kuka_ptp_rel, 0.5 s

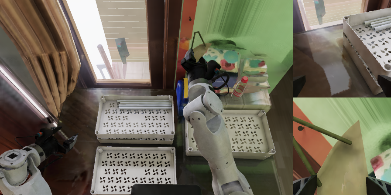R joints -63 -83 70 -117 60 23 -60, 578 -117 388, 99 -2 -13, -10 -78 -62, 51. L joints 102 -73 -139 -113 17 38 -83, 357 394 167, 74 -34 -58, -40 -92 2, 80. Camera 9 12 1018, 52 6 -85, 4 -100 -5

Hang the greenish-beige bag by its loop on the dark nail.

R: PTP_REL {A1 4.65, A2 -7.97, A3 -3.64, A4 10.55, A5 -11.32, A6 -10.43, A7 -2.49}
R: GRIP(12.4)
